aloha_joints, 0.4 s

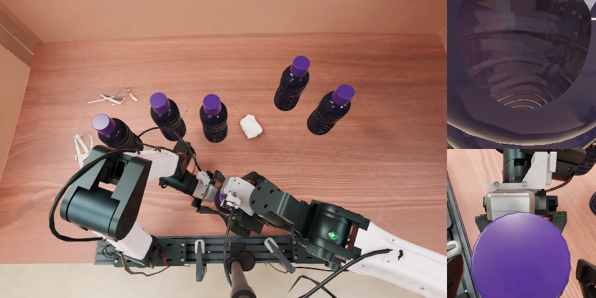R joints 65 56 39 -29 0 0, 128 14 183, 31 64 -71, 90 -43 0, 91. L joints -19 106 37 -41 76 110, 135 30 85, -40 -89 -23, -91 41 1, 76. Camera 58 28 787, 31 1 -95, -2 -100 -2
[-0.340, 1.856, 0.651, -0.708, 1.318, 1.912, 0.83, 1.136, 0.969, 0.687, -0.503, 0.004, -0.007, 1.00]

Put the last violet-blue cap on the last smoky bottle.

[-0.340, 1.856, 0.651, -0.708, 1.319, 1.912, 0.76, 1.137, 0.956, 0.727, -0.494, 0.004, -0.006, 1.00]
